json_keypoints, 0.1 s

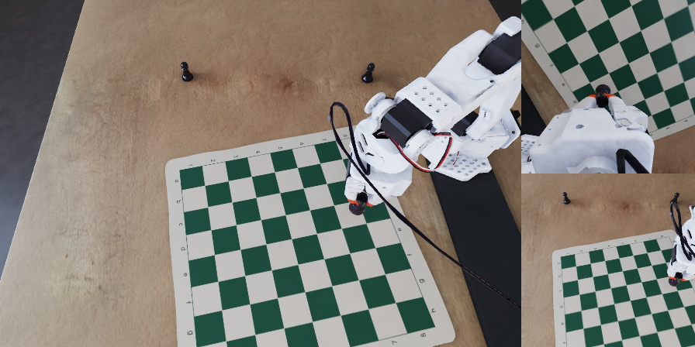R 170 101 80, 1 1 -100, 95 -31 1, 12. Camera 293 285 493, 0 -48 -88, -100 5 -3
{"arm": {"points": [168.3, 99.7, 199.7, 154.9, 105.7, 79.5, 185.0, 95.8, 79.8]}}

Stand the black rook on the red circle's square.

{"arm": {"points": [163.5, 102.7, 198.2, 153.6, 108.3, 78.1, 178.1, 100.2, 78.4]}}
